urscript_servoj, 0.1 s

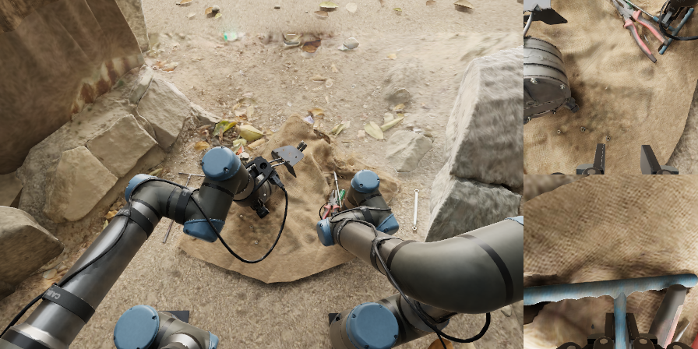R joints -74 -92 -141 -37 89 196, 371 -330 31, -2 0 -100, -1 100 0, 11. L joints -110 -71 -120 -64 80 33, 318 -13 293, 17 -27 -95, -82 -57 2, 34. Camera -112 -24 1110, 55 0 -83, -1 -100 -1
servoj([-1.2832, -1.6014, -2.4634, -0.6511, 1.5599, 3.4193]) # right
rq_move(223) # right
servoj([-1.9263, -1.2327, -2.1030, -1.1253, 1.3950, 0.5736]) # left
rq_move(157) # left

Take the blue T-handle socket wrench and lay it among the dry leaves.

servoj([-1.2737, -1.5503, -2.4812, -0.6830, 1.5599, 3.4283]) # right
rq_move(255) # right
rq_move(154) # left
